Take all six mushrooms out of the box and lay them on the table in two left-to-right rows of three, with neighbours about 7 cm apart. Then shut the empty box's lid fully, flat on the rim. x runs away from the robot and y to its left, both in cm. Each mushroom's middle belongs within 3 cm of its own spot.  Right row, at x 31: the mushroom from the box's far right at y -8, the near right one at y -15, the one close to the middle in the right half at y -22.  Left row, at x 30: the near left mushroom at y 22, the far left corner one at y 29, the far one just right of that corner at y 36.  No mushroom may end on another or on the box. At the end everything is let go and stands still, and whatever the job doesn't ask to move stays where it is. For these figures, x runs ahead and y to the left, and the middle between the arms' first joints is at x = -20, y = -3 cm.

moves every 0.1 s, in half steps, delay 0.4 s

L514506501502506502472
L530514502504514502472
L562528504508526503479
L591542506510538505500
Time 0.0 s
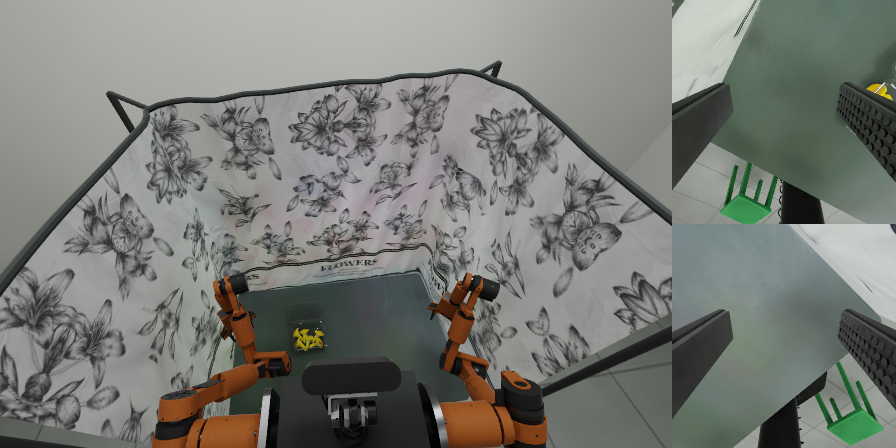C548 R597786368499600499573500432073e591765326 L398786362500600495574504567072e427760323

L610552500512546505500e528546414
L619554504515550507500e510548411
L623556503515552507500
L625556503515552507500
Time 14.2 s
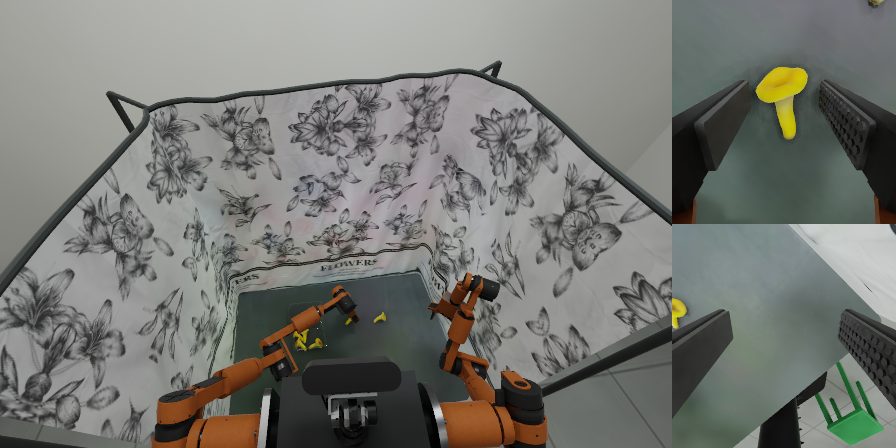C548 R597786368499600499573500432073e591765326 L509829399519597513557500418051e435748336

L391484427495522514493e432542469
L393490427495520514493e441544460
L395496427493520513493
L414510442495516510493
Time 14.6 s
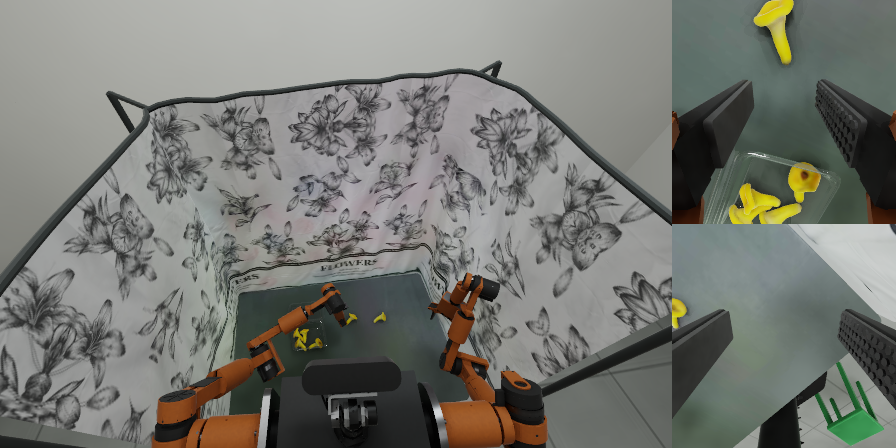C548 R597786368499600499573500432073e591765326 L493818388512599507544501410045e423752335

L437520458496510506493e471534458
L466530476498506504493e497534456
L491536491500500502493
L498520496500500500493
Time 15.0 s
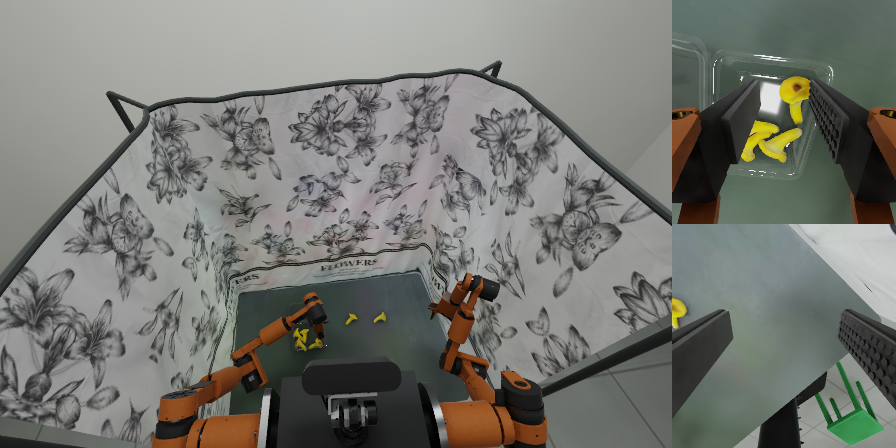C548 R597786368499600499573500432073e591765326 L472816374504600502530501405037e410759330

L498504498
hold
hold
hold
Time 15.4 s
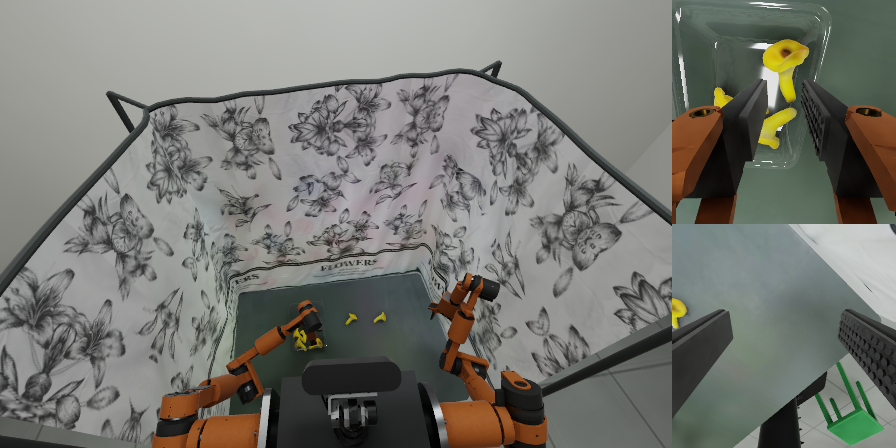C548 R597786368499600499573500432073e591765326 L464822368500600501526500403024e407765323

L498516496500492500500
L496530494498484500500
L496548494498492500500
L498560498e514522465
L500548498e520520467
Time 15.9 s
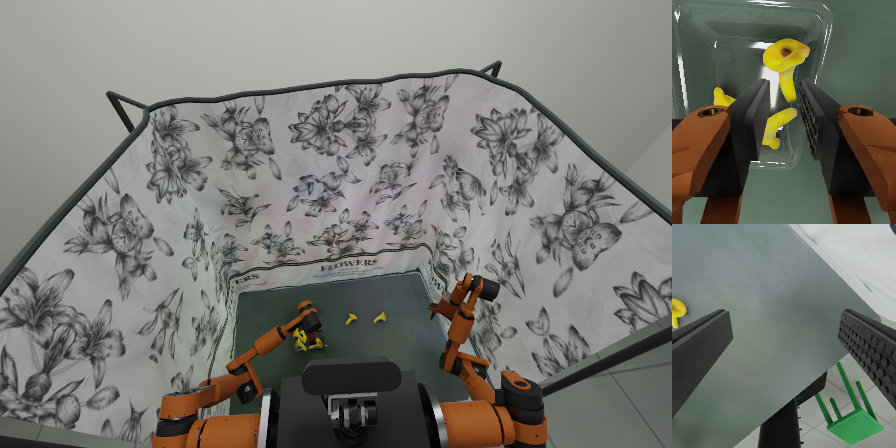C548 R597786368499600499573500432073e591765326 L464823368500600501526501404021e407765322

L504532496
L500516498500498500495
L500504500500500500495
L500500500500500500493
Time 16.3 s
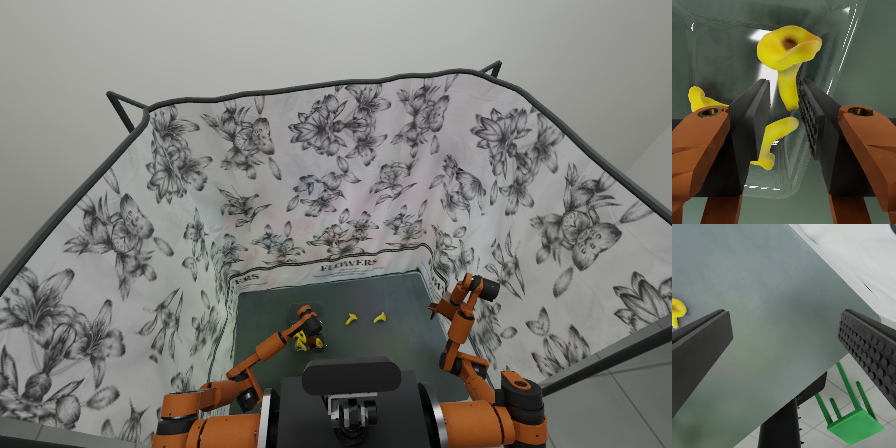C548 R597786368499600499573500432073e591765326 L463834367500600500531500405021e407768317

L500500500500500500494e508504493
L500500500500500500494e508504493
L502500500500500500495
L500500500500500500495
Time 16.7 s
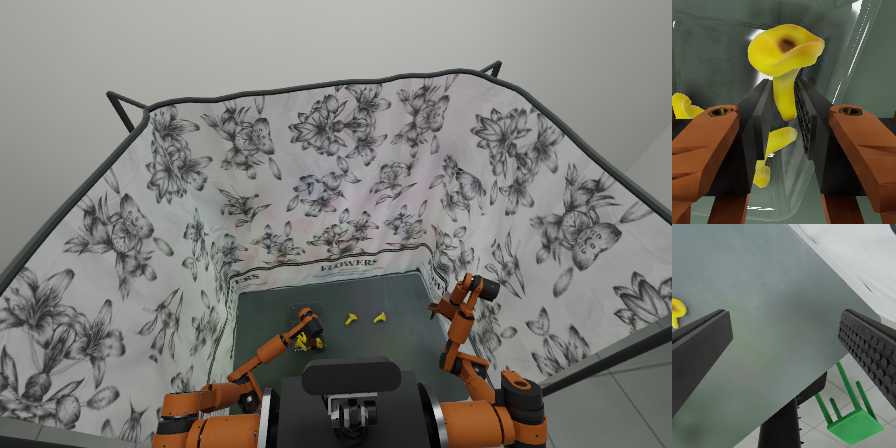C548 R597786368499600499573500432073e591765326 L463836367500600500532500405016e408770315

L500500500500500500495
L500488500500500500507
L500474500
L502452502
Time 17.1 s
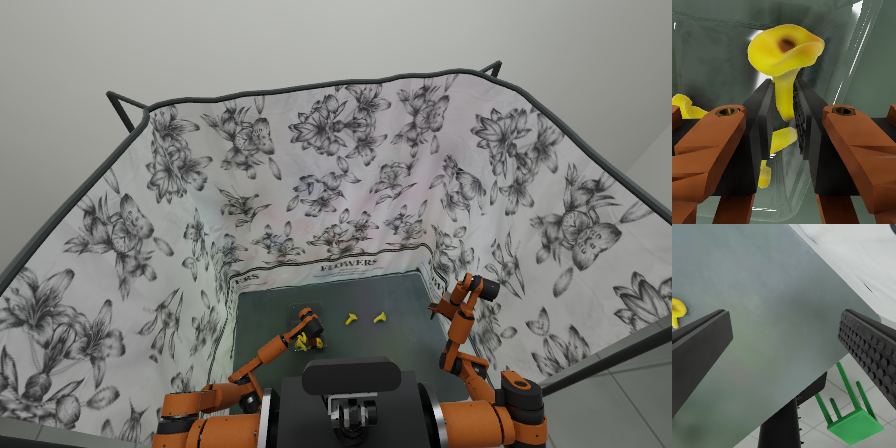C548 R597786368499600499573500432073e591765326 L463836367500600500531500405013e409770315

L504432504
L513446507
L515470507
L508484503
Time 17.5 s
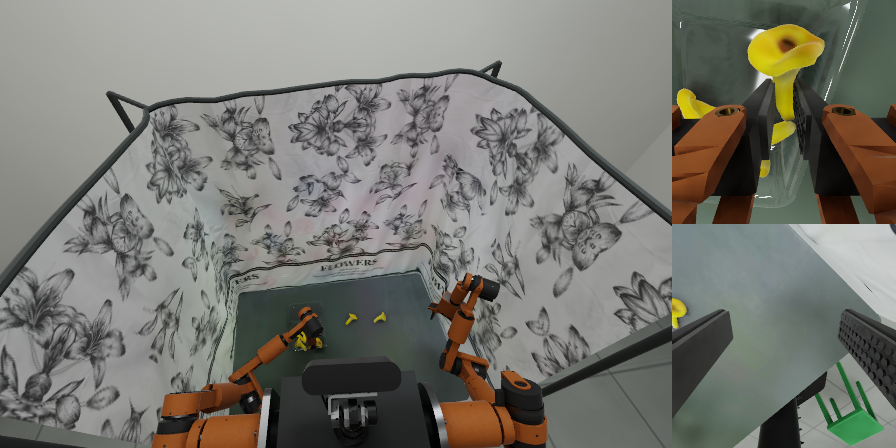C548 R597786368499600499573500432073e591765326 L463833367500600500531500405013e410770315

L502496502
hold
hold
L515498507502498498500
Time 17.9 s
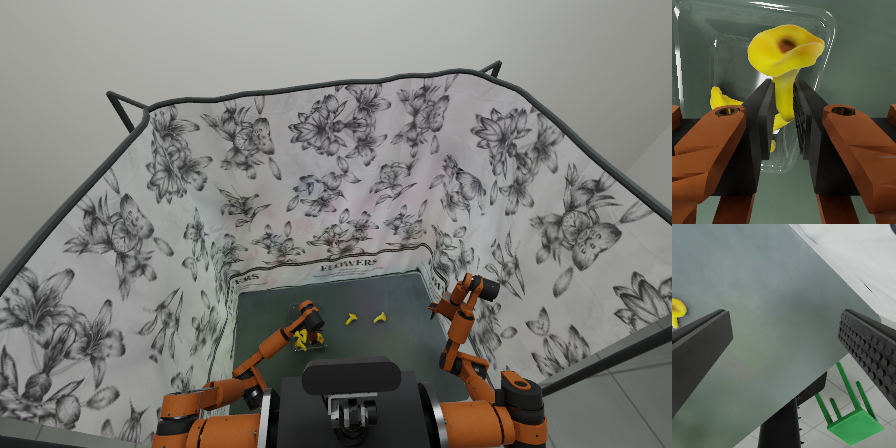C548 R597786368499600499573500432073e591765326 L465823368500600500531500405013e412767319

L527498514
L556498528505496492500
L581496542507494485500
L600494549509494483500
L612494556511492483500
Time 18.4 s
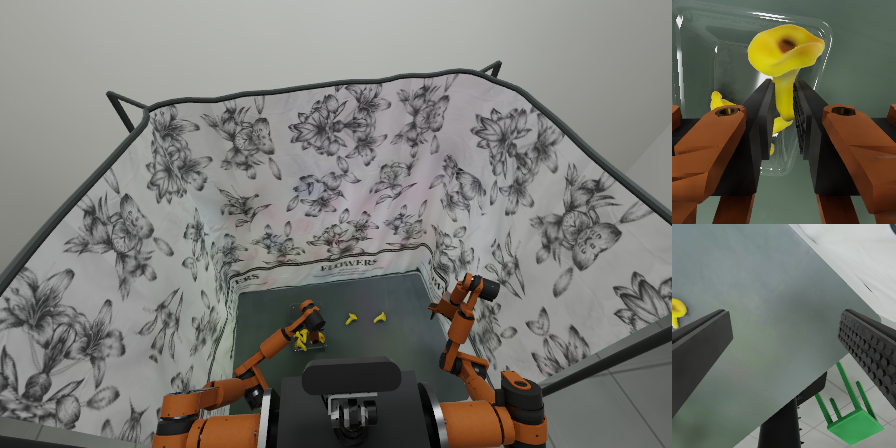C548 R597786368499600499573500432073e591765326 L467823369501600500532500405013e414767319

L614496558509492483500
L614496558509492481500e544464531
L614498556511492481500e538462531
L612502558511492483500
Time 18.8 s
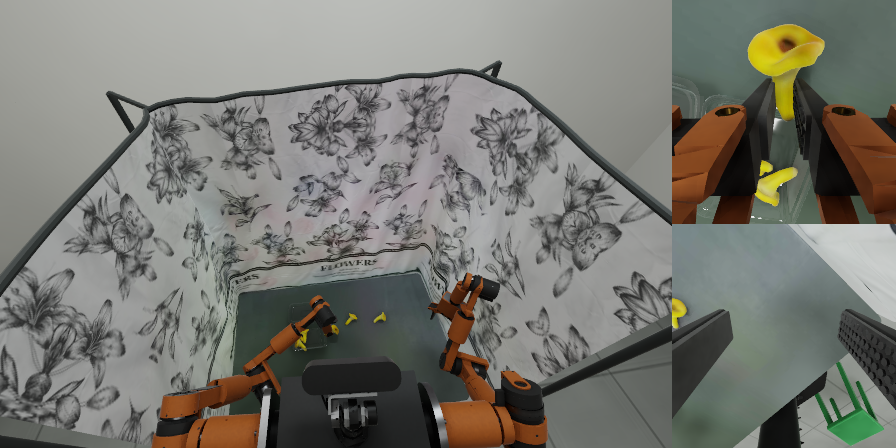C548 R597786368499600499573500432073e591765326 L482822376509599505536502407013e422765321

L590512548507494485500
L571518535507496487500
L539542519507496489500
L512564505505496490500e477516492
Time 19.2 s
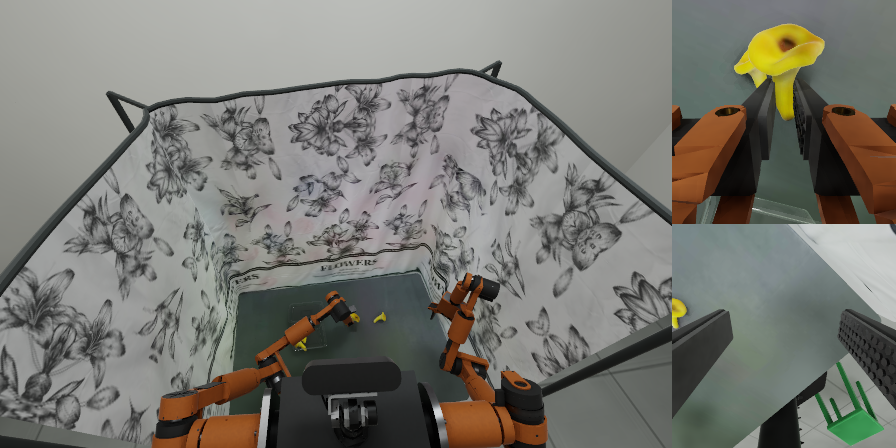C548 R597786368499600499573500432073e591765326 L510822391523596515543503410013e433757327

L502552500502496494500e476512500
L498532500
L500516500502500500514
L500504498502500500511
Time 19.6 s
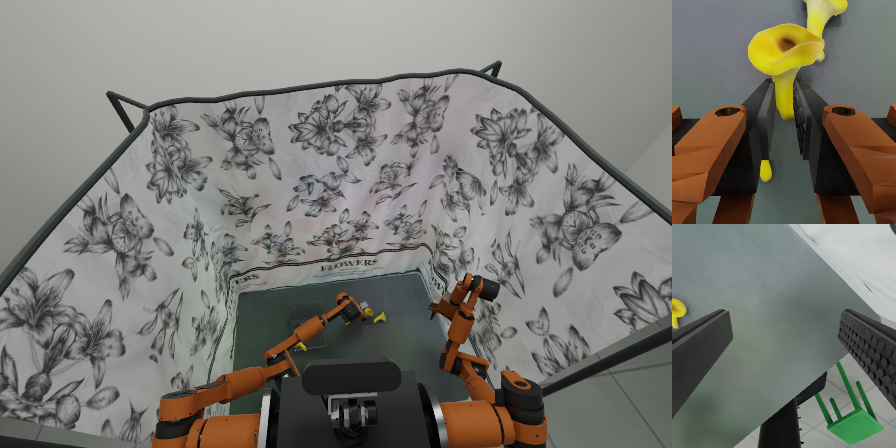C548 R597786368499600499573500432073e591765326 L523828398532592521547504412013e440754328

L500502498500500500508
hold
hold
hold
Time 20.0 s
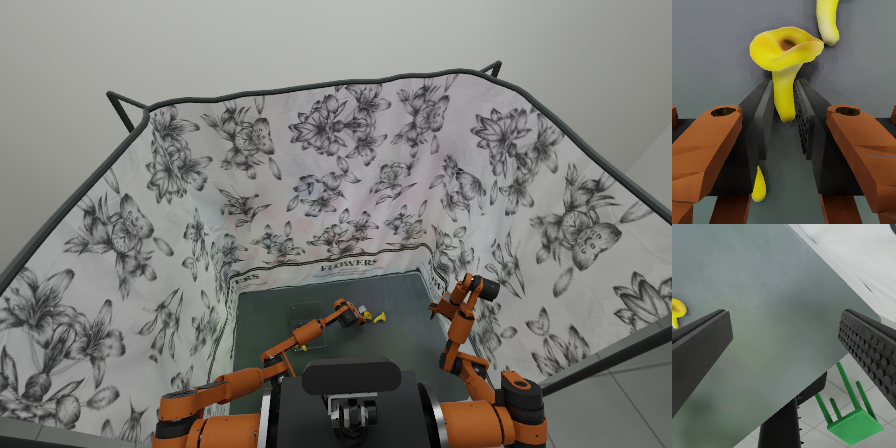C548 R597786368499600499573500432073e591765326 L523835398533592522548504412018e437756327

hold
L496486498498492500500
L494474496496484500500
L475456486492468501500
L456438477488454501500
L426450467484444503500e475526480
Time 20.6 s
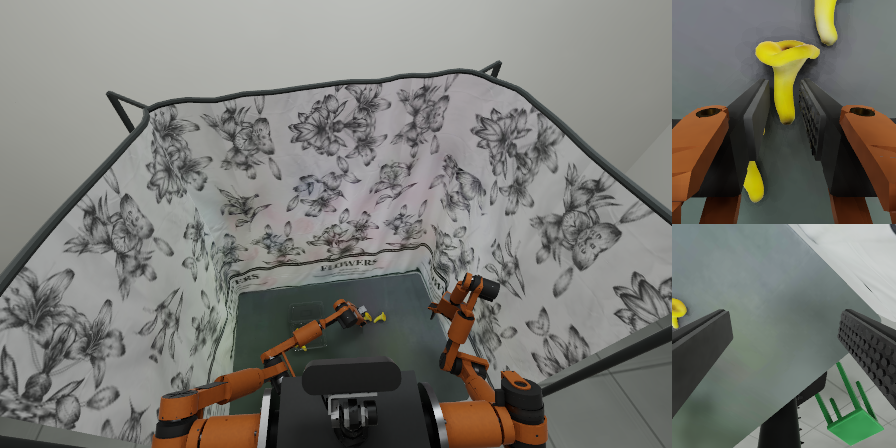C548 R597786368499600499573500432073e591765326 L522835397533592522549504413022e437756327

L401468455482434503500e466532472
L390478452482434503500
L388482450482432501500
L388484450482430501500
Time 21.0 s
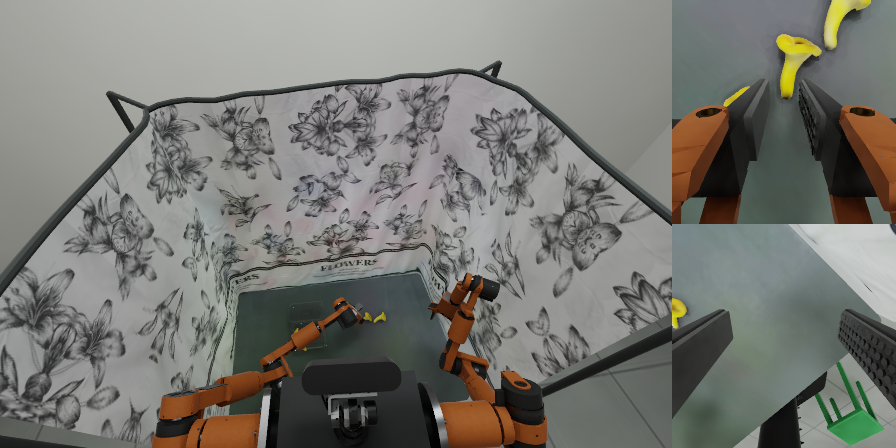C548 R597786368499600499573500432073e591765326 L518825395528593524568499426022e437758324

L390488448480432503500e470522476
L390490448480432503500e463518483
L386494450482432503500
L392496451482434501500
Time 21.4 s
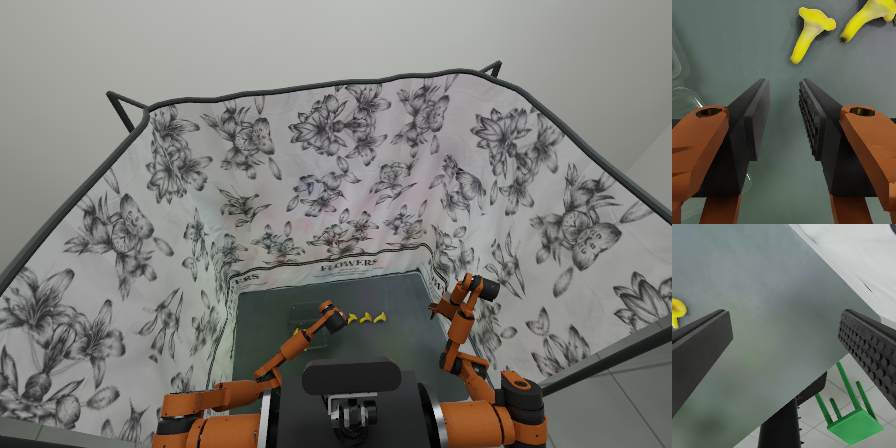C548 R597786368499600499573500432073e591765326 L492819384513597521597492478022e431766315

L396498451482436501500e472516476
L419510464488452501500e463514485
L444524476492472501500
L471530486496486500500
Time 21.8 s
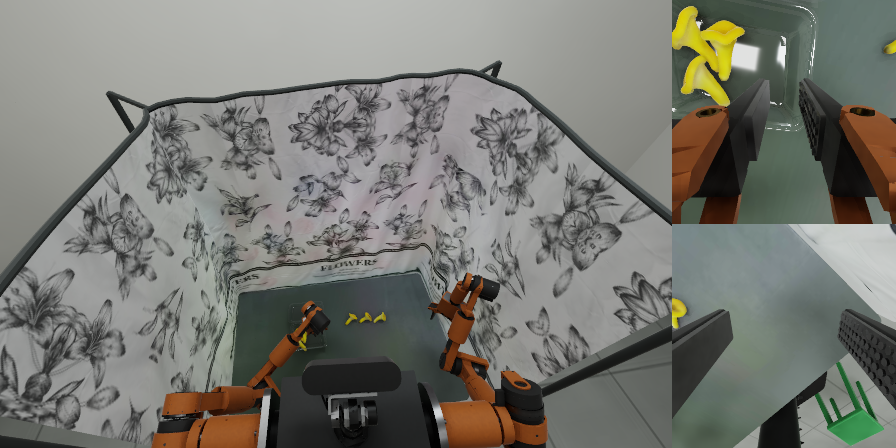C548 R597786368499600499573500432073e591765326 L468817373503599511595494532022e426771309

L492532495
L498518498e476502504
Le481498511
hold
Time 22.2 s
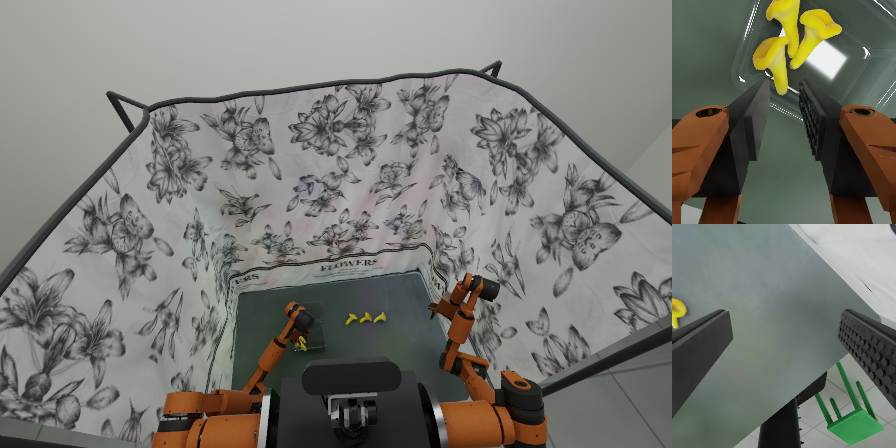C548 R597786368499600499573500432073e591765326 L452819366501600503580498560022e420774305

hold
hold
hold
hold
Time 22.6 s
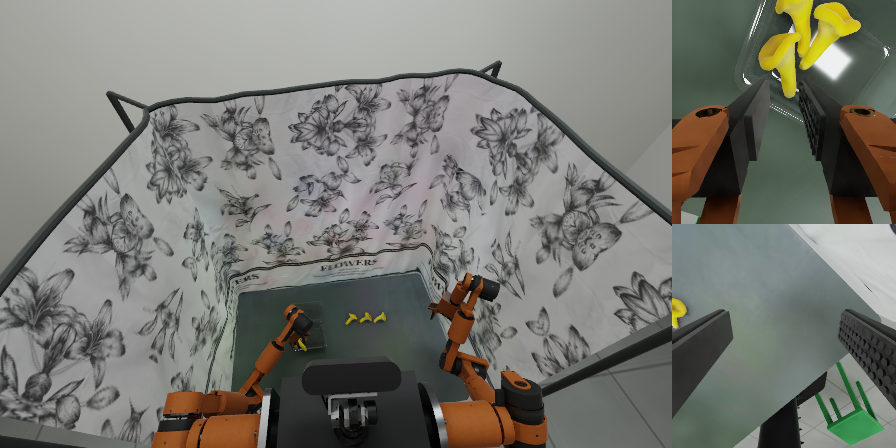C548 R597786368499600499573500432073e591765326 L451823365500600502579498561022e417775304

L502514502
L504530502498500502500
L502546500
L500558502e474504494
L500546500e470504498
L498530500
L498516500500500500495
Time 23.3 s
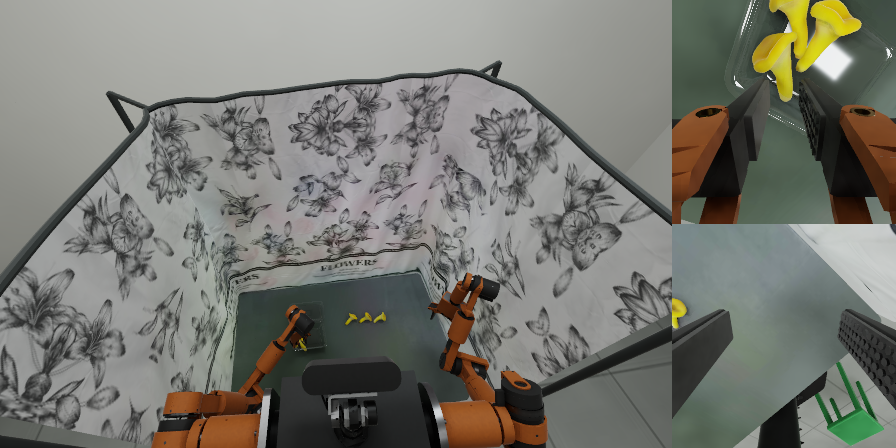C548 R597786368499600499573500432073e591765326 L452827366500600502579499561022e416775304

L500504500500500500495
L500502500500500500493
L500500500500500500493e488500505
L500500500500500500493e490498505
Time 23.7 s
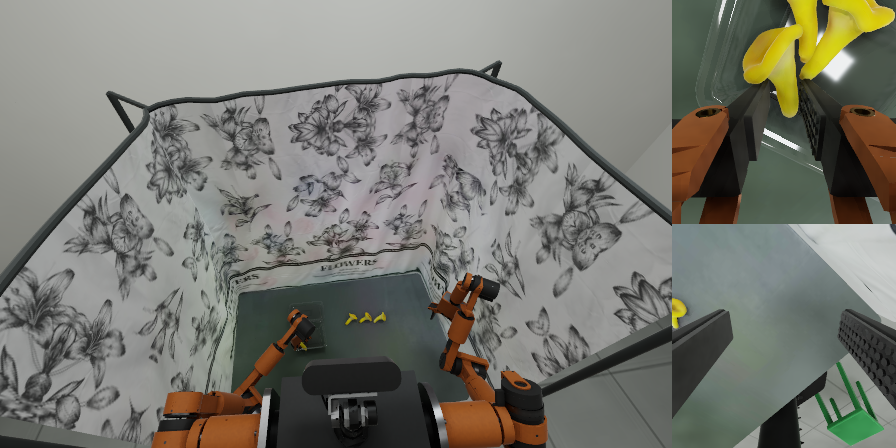C548 R597786368499600499573500432073e591765326 L452836366499600502579499561022e413775303

L500500500500500500494
L500500498500500500495
L498500500500500500495
L500500500500500500507
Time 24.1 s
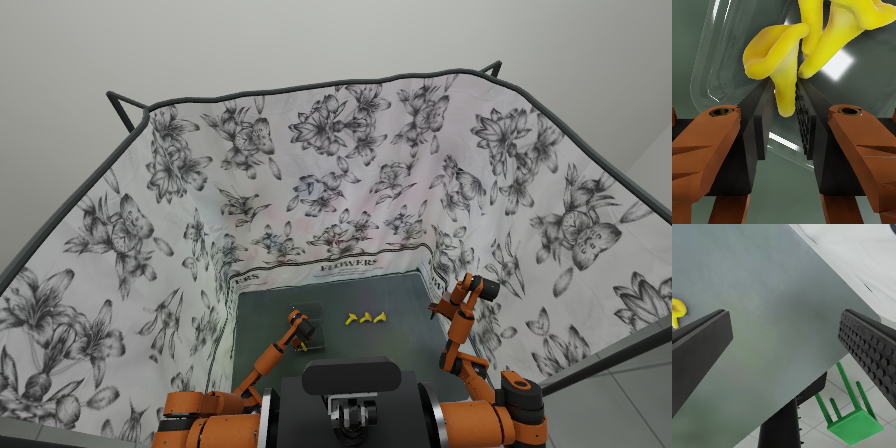C548 R597786368499600499573500432073e591765326 L452836366500600502579499561016e412775303

L500488500
L500474500
L500450502
L498430504
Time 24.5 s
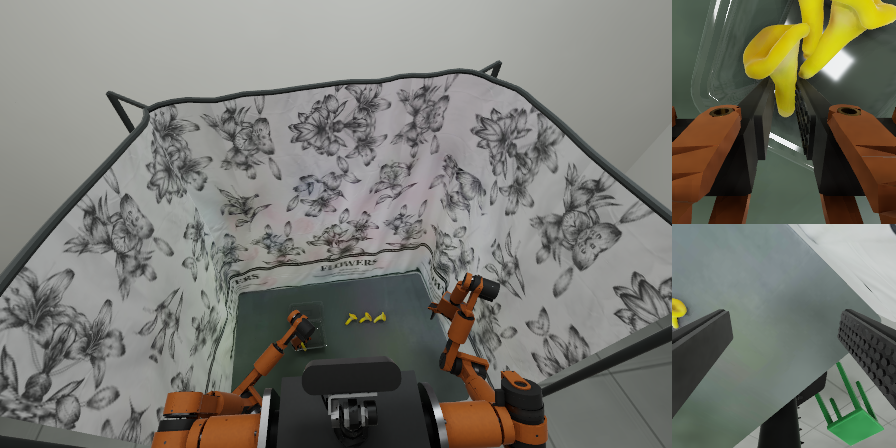C548 R597786368499600499573500432073e591765326 L452836366500600502579499561016e412775303

L495446510
L491468515e486488527
L495484508e485492519
L498496502
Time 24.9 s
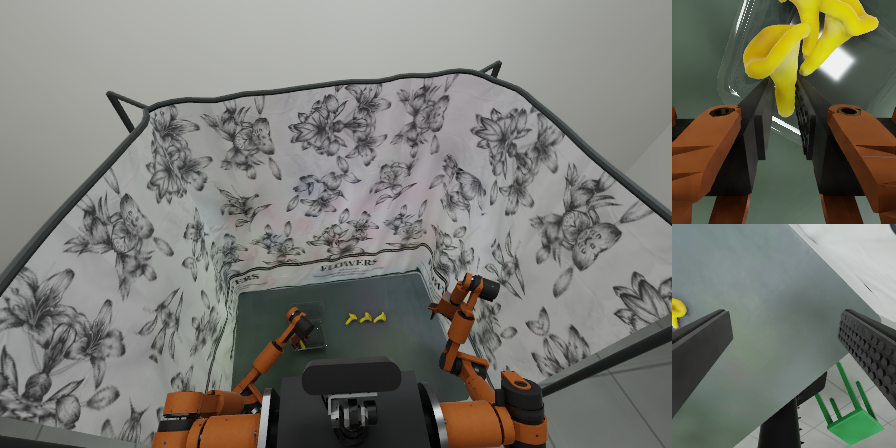C548 R597786368499600499573500432073e591765326 L451828366499600502580500561015e412774305

hold
hold
hold
L489498509498508500500
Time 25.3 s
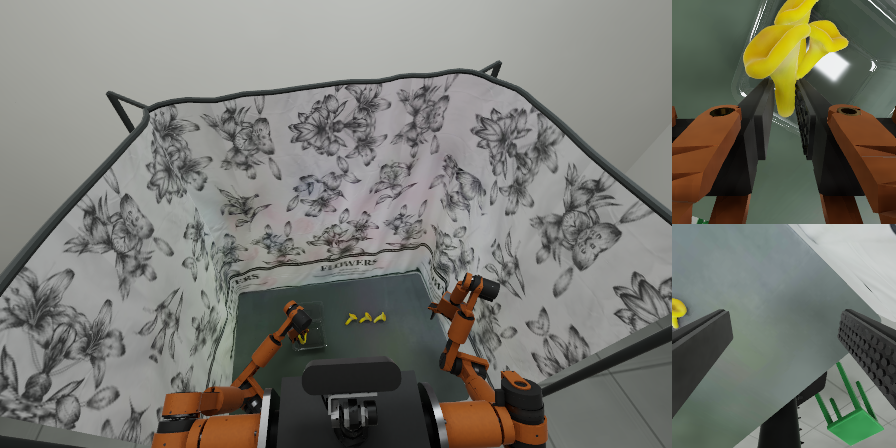C548 R597786368499600499573500432073e591765326 L451822368500600502579499561015e411772310

L479496516496516500500
L453490537492532501500
L434486553488548501500
L420492566488556503500
L413498570486562503500
L430516553488550503500
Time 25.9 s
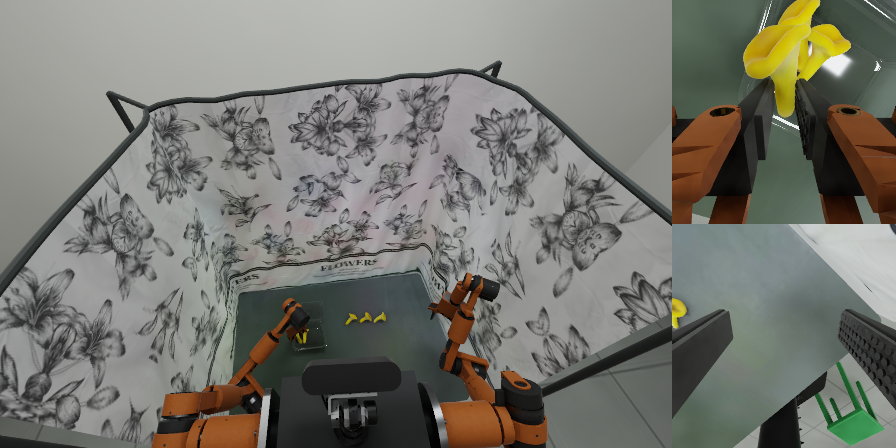C548 R597786368499600499573500432073e591765326 L447822370500600499586501552015e408770314

L453528539492538503500
L481546515492536503500
L500556500492534503500
L506548498494520500500
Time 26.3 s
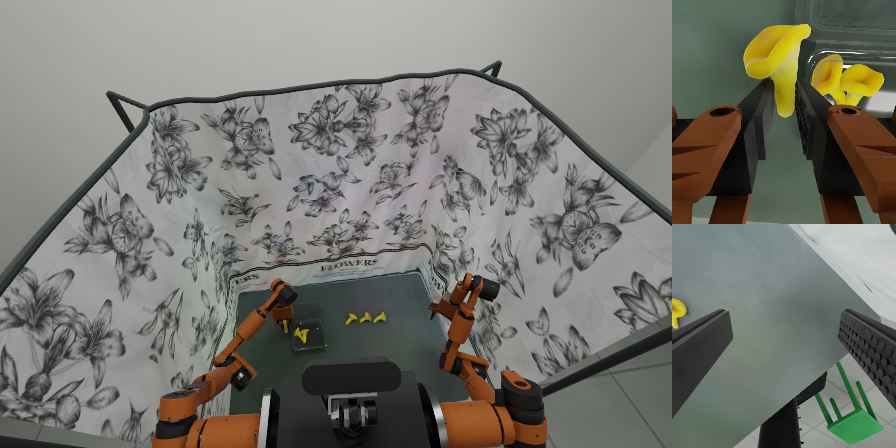C548 R597786368499600499573500432073e591765326 L431821383495599490599506510015e396759328

L510536501
L516520503e522508496
L520506503e524506498
L514502501500500500514
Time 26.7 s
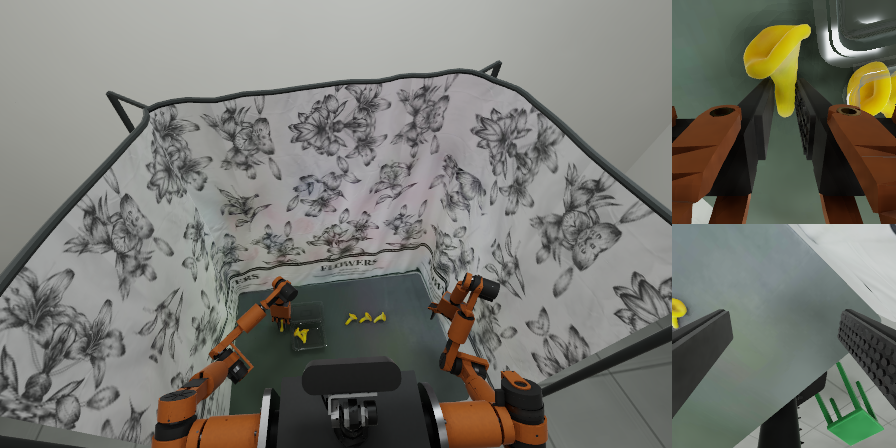C548 R597786368499600499573500432073e591765326 L427831386490599486598507484015e394755333

L504502500500500500507
hold
hold
hold
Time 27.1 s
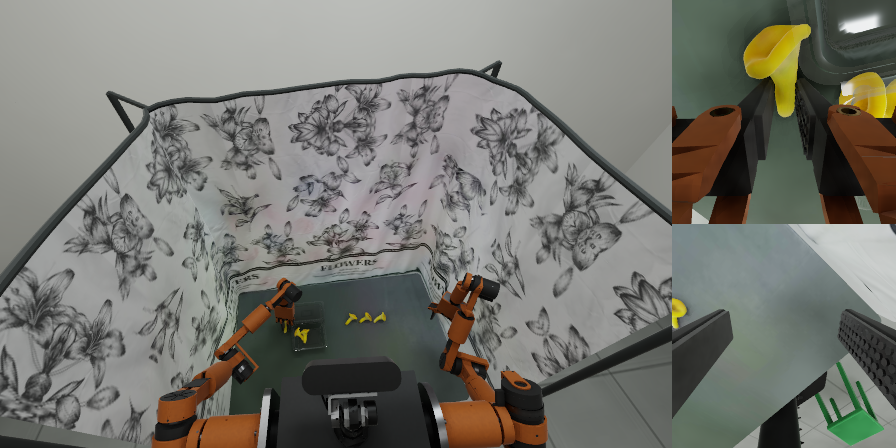C548 R597786368499600499573500432073e591765326 L430835387491599486598507483017e398756333

hold
hold
L500484502
L500468504
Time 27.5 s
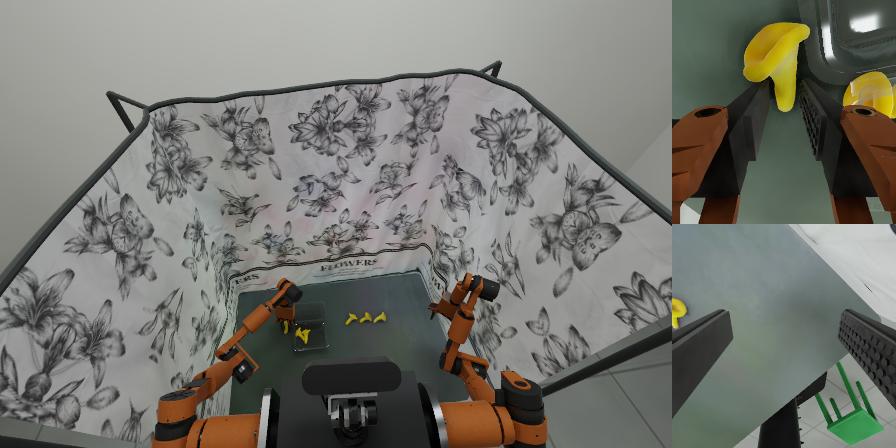C548 R597786368499600499573500432073e591765326 L430835387491599486598507483023e398756333

L506442504
L514418505
L546438493509490509500
L575464479515478517500
L602478465518472521500
L613482460520468527500e627514477
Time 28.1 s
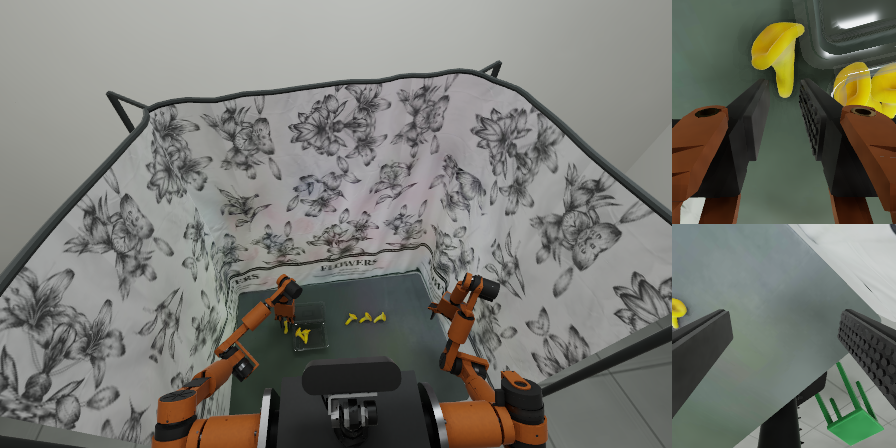C548 R597786368499600499573500432073e591765326 L431826387490598485598507483023e400754334

L590498468515478519500
L566510475511484511500
L527522486504492506500
L505532492
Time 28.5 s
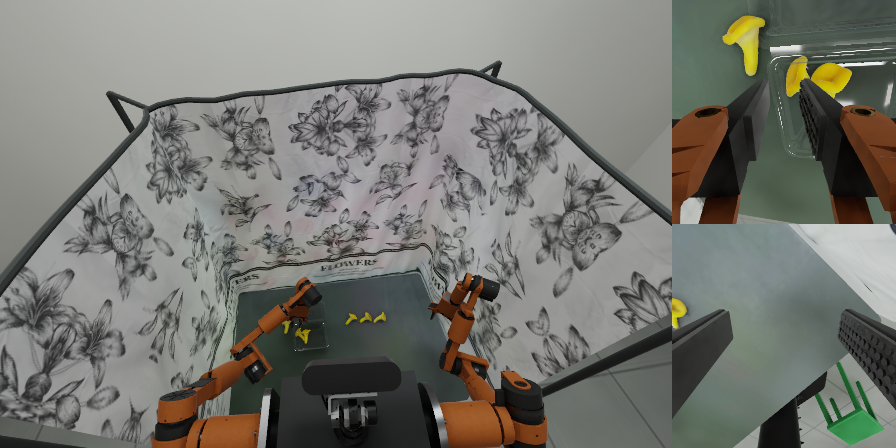C548 R597786368499600499573500432073e591765326 L448817382479597494598522504023e413755334

L496520496
L500504500
hold
hold
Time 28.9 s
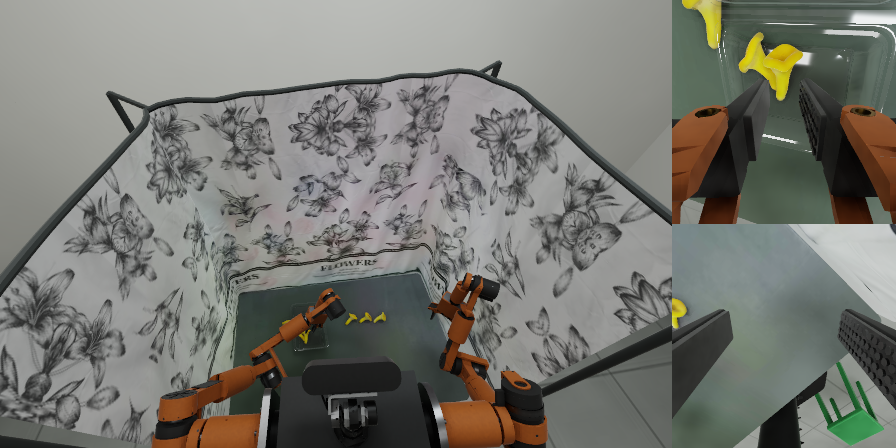C548 R597786368499600499573500432073e591765326 L459820378472596498595528515023e427757330

hold
hold
L494516496500504502500
L490532495500508502500
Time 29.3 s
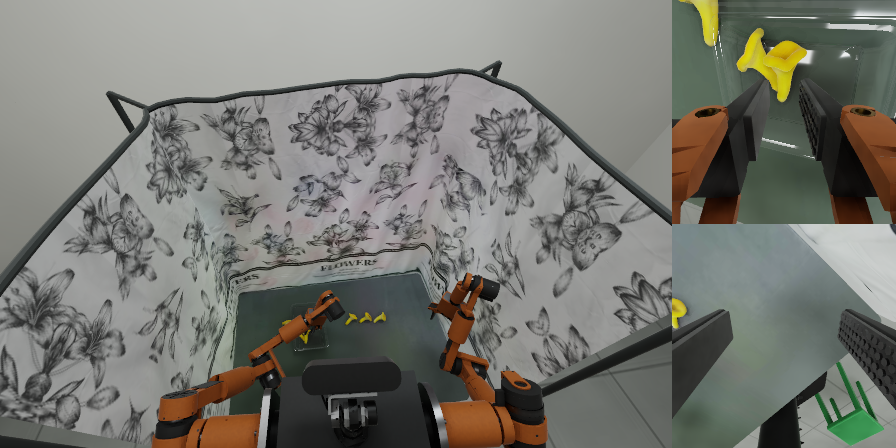C548 R597786368499600499573500432073e591765326 L459822377472596497595529515023e426758329

L486546497
L482558497
L484546497
L488530499
L494516500500500500495
L498504500500500500495
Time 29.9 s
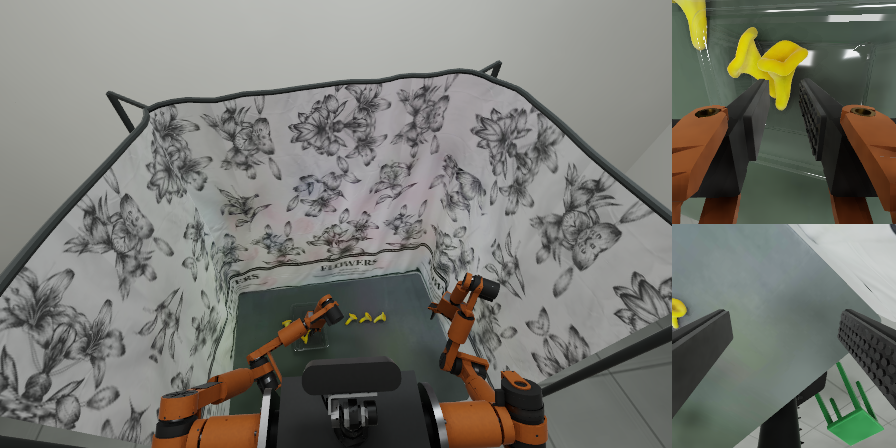C548 R597786368499600499573500432073e591765326 L457830377471596499595529512023e424760328

L500500500500500500493
L500500500500500500493
L500500500500500500494
L500500500500500500495
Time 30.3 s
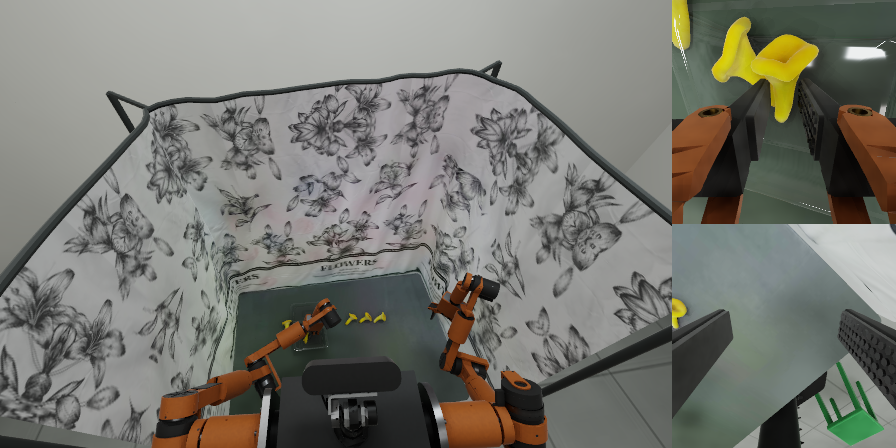C548 R597786368499600499573500432073e591765326 L455835377471596499595529512019e422761326

L500488500500500500507
L500474500
L498450500
L494432502
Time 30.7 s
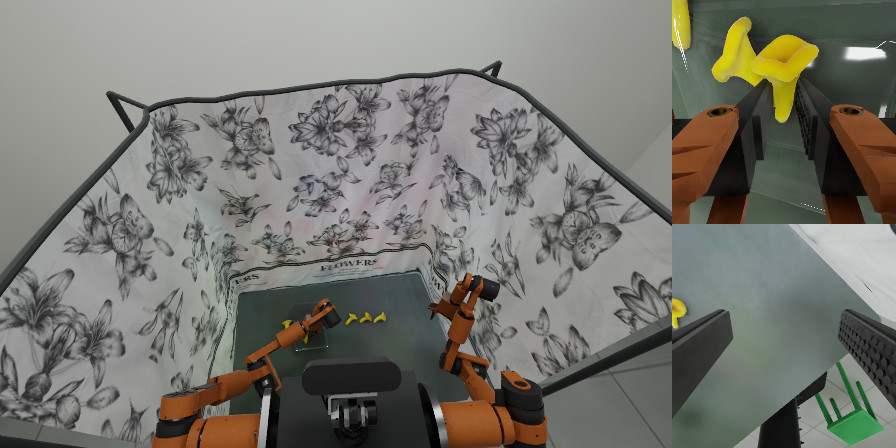C548 R597786368499600499573500432073e591765326 L455835377471596499595529512017e422761326

L488448505
L484468505
L490486503
hold
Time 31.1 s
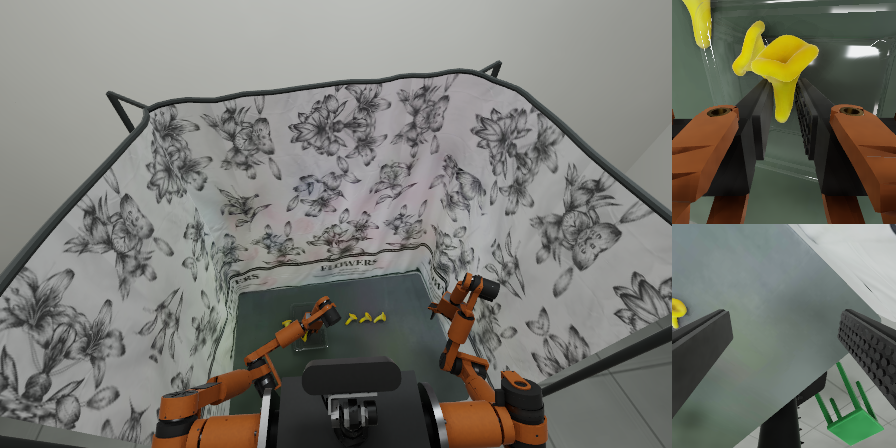C548 R597786368499600499573500432073e591765326 L454828376471596499595529512017e422760327

hold
hold
L484500503500494500500
L468500508500490500500
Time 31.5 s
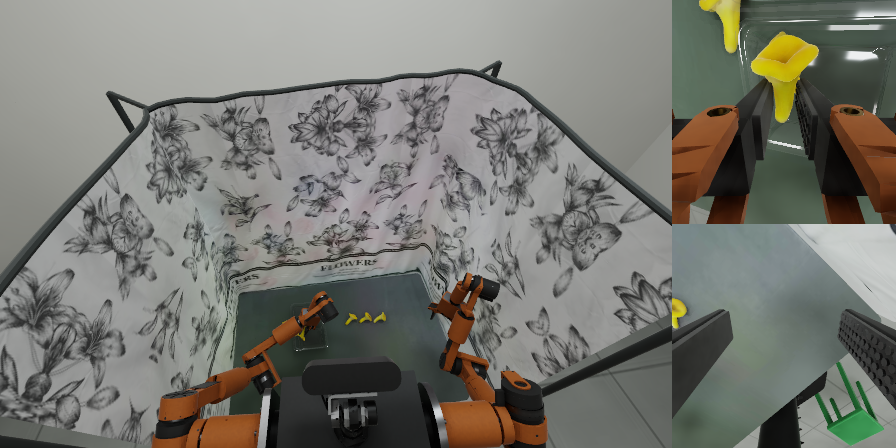C548 R597786368499600499573500432073e591765326 L452822377471596499595529512017e421759329

L431500519500476500500
L400502525498464500500
L380508530498458498500
L372514535500454498500
L372524535500452500500
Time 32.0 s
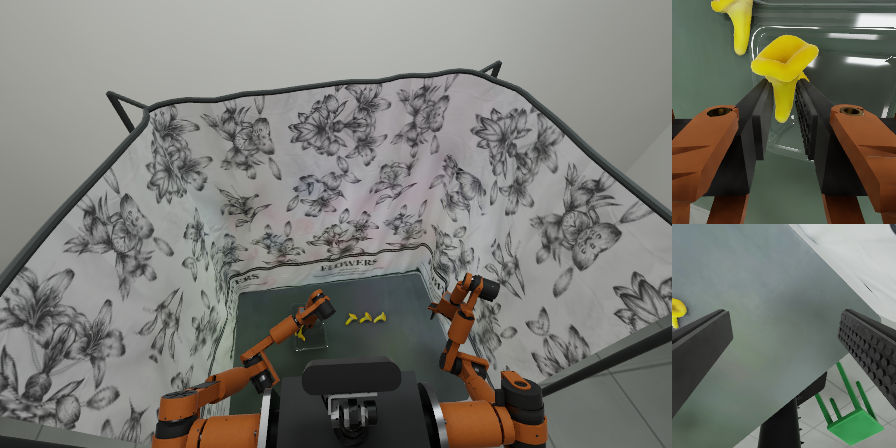C548 R597786368499600499573500432073e591765326 L447822379471596497594529518017e417759329

L376534533498452500500
L396540527498460500500
L413540524500466500500
L453534513500480500500
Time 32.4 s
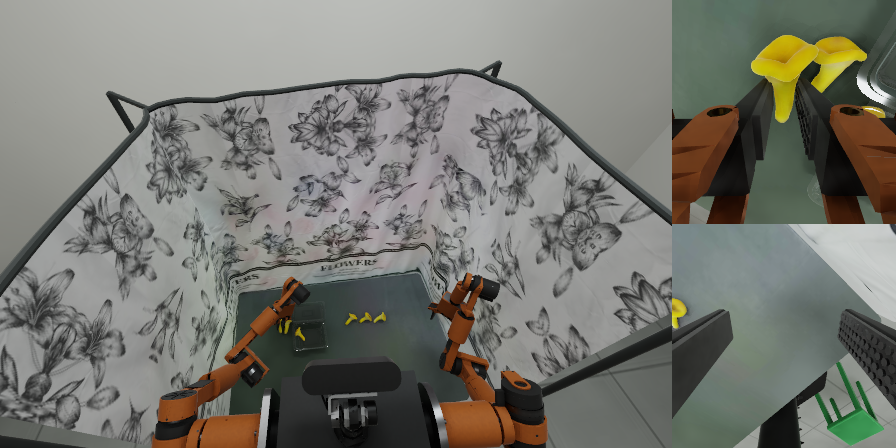C548 R597786368499600499573500432073e591765326 L421824385475596487584529547017e405758331

L484528505500492500500
L496516502500498500514
L498504500500500500508
L500500500500500500505
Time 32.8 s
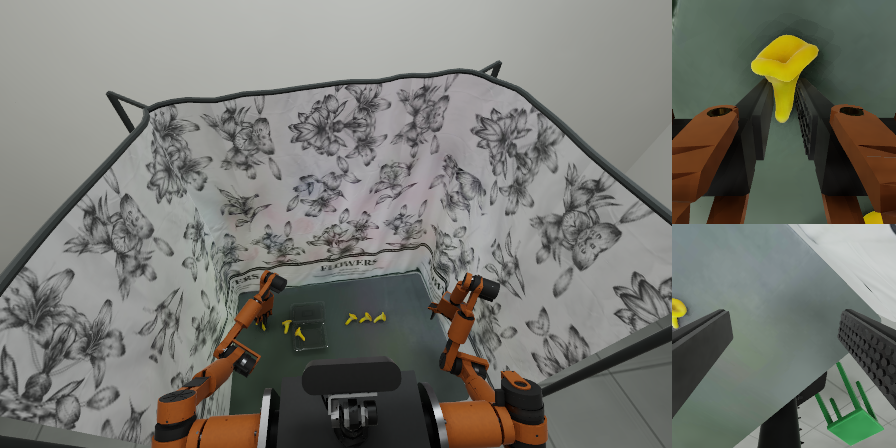C548 R597786368499600499573500432073e591765326 L400833391479596479568529568017e397754334

hold
hold
hold
L502486502502500498500
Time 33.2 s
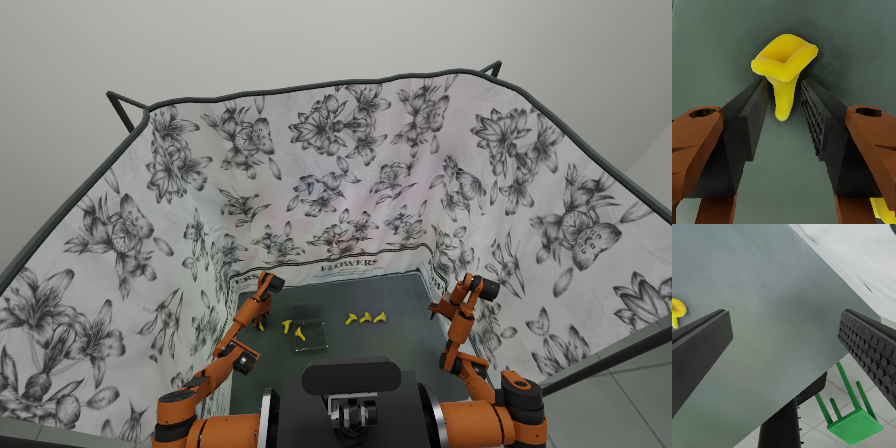C548 R597786368499600499573500432073e591765326 L399835391479596479566530569025e397754334

L504472504504500496500
L526450502506500494500
L544432499509500491500
L575444481511500489500
L604460469511500489500
L616474462511500489500
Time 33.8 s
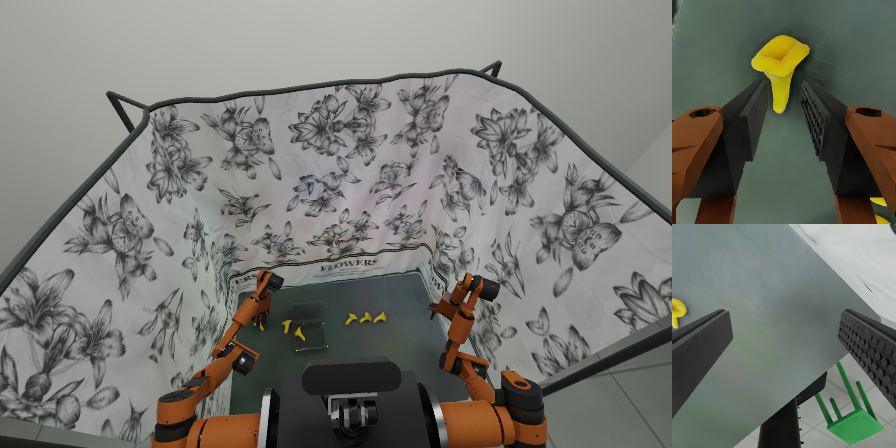C548 R597786368499600499573500432073e591765326 L400830392482596481567526570025e396754333

L620478462513502487500e567540455
L617486460511502487500e567536453
L618490462513500487500
L590508470509500491500
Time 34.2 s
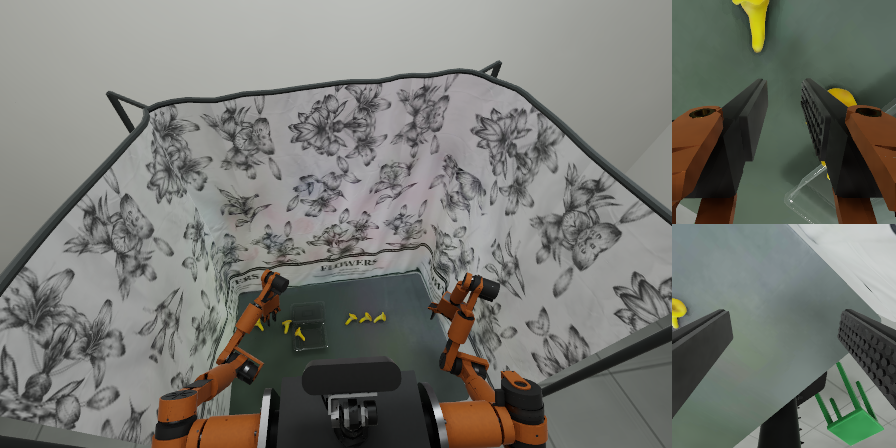C548 R597786368499600499573500432073e591765326 L415820389489599488568516572025e400759329

L569520477506500494500
L535526490
L510534493e478506496
L502520498e476500504
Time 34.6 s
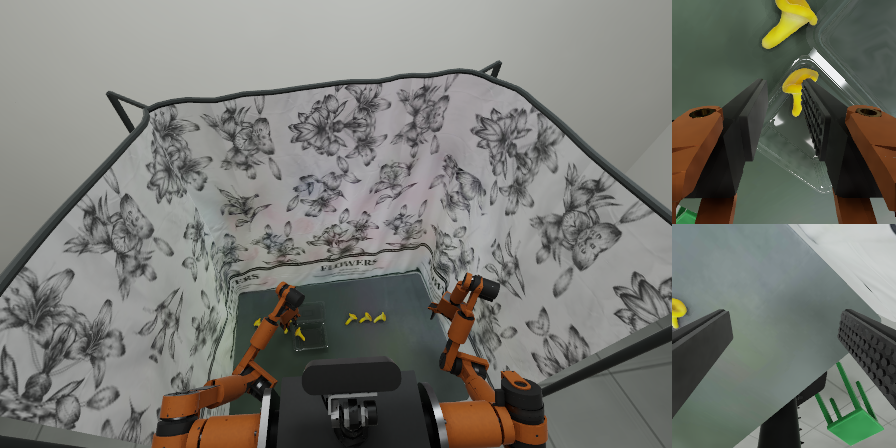C548 R597786368499600499573500432073e591765326 L443817380499600499569502572025e413767319

L498504500
hold
hold
hold
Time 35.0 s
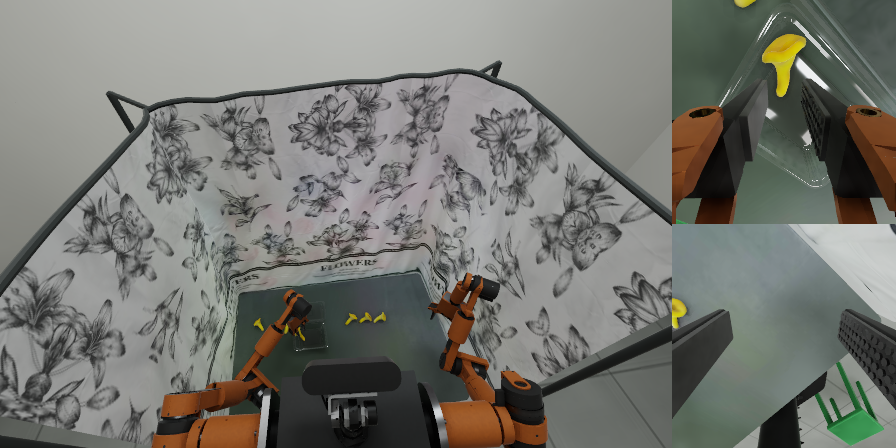C548 R597786368499600499573500432073e591765326 L450822377501600501568499573025e415769315

L502516500
L502532502500502500500
L502548502
L500560500
L498548498e482502497
L500532498e482500503
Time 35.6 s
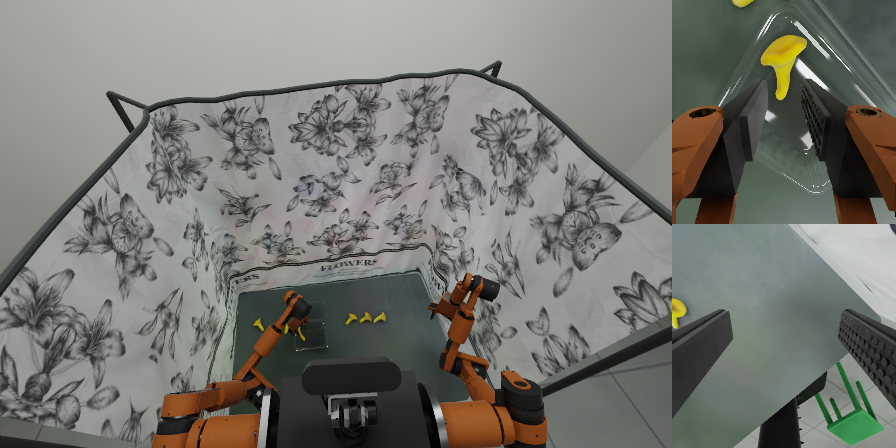C548 R597786368499600499573500432073e591765326 L450824378501600501569499573025e414769315

L500516500500500500495
L498504500500500500495
L500500500500500500493
L500500500500500500493
